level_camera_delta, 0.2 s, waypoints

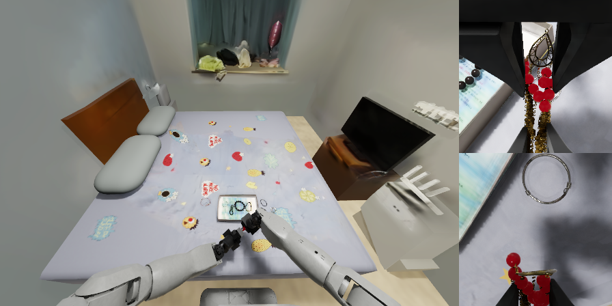R 99 933 292, -27 96 6, 59 21 -78, 22. L 62 942 268, 61 52 60, 60 20 -78, 13. Base. Camera 1041, 0 70 71, 100 0 0

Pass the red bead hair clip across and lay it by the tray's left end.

R500500500500500500523 L500499500500500500487 B500500500
